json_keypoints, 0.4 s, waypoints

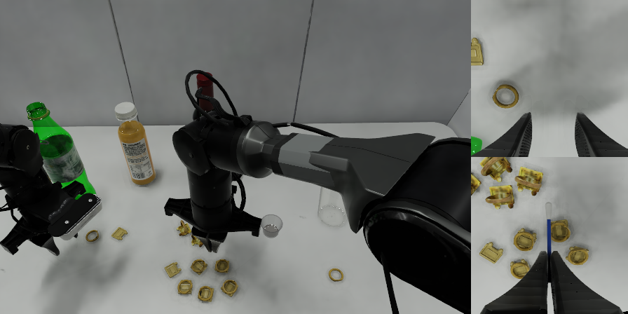R 298 8 76, 0 1 -100, -27 -96 -1, 1. L 321 277 44, -1 1 -100, -88 47 2, 34. Camera -8 -31 561, 72 1 -69, 1 -100 0
{"right": {"points": [298.7, 6.1, 196.3, 301.3, 17.9, 76.4, 295.6, -2.7, 76.1]}, "left": {"points": [323.2, 276.1, 164.3, 297.7, 289.4, 44.7, 345.2, 264.2, 43.9]}}

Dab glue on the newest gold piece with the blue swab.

{"right": {"points": [345.2, -79.3, 203.6, 343.3, -69.5, 83.6, 338.1, -88.8, 83.8]}, "left": {"points": [323.1, 276.1, 164.2, 297.6, 289.5, 44.6, 345.6, 264.0, 43.9]}}
